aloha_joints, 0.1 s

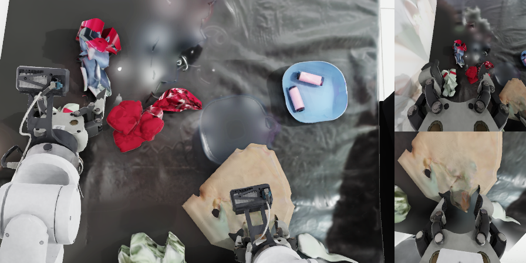R joints -79 -54 44 -122 -70 41 76, 293 -123 19, 35 9 -93, 25 -97 0, 68. L joints 81 -87 -80 -123 93 11 -65, 490 202 219, 84 2 -55, 2 -100 0, 83. Camera 224 -12 1129, 23 1 -97, 6 -100 0
[1.421, -1.525, -1.395, -2.140, 1.615, 0.191, -1.130, 0.69, -1.381, -0.934, 0.760, -2.121, -1.217, 0.707, 1.318, 0.57]

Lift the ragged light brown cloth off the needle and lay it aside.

[1.421, -1.525, -1.395, -2.140, 1.615, 0.191, -1.130, 0.70, -1.392, -0.939, 0.760, -2.098, -1.205, 0.696, 1.289, 0.53]
